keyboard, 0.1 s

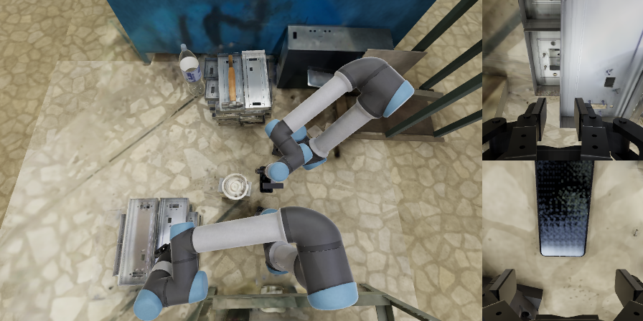R 147 1041 259, 0 97 26, -100 0 0, 85. L -258 896 -78, -1 87 50, -100 0 -2, 26. Camera 1173, 0 96 29, 100 0 0

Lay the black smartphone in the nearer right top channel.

R> a3 f17 s6 k1 e1
